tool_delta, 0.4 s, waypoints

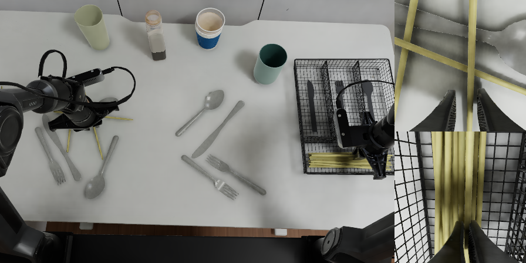R 421 819 231, 0 100 -8, 0 8 100, 3. L -256 829 312, -3 100 8, 94 0 34, 17. Camera 845, 2 94 33, 100 -2 0

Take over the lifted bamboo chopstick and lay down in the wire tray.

R502496502502501501512 L499501500500500501483
